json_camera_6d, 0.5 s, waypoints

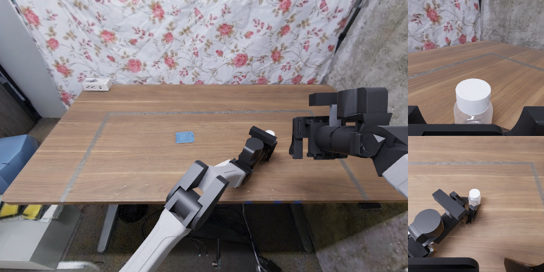R 278 44 526, -2 -5 100, 100 -3 2, 74. L 260 40 816, 62 -50 61, 78 46 -41, 42. Camera 627, 1 -69 -73
{"right": {"position": [0.278, 0.044, 0.526], "rotation": [-0.026, -0.998, -0.054, 0.999, -0.027, 0.016], "gripper": 0.074}, "left": {"position": [0.260, 0.040, 0.816], "rotation": [0.077, -0.734, -0.675, 0.784, 0.463, -0.414], "gripper": 0.042}}

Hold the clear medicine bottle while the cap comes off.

{"right": {"position": [0.278, 0.044, 0.526], "rotation": [-0.026, -0.998, -0.053, 0.999, -0.027, 0.017], "gripper": 0.074}, "left": {"position": [0.213, 0.020, 0.758], "rotation": [0.196, -0.705, -0.681, 0.831, 0.488, -0.267], "gripper": 0.000}}
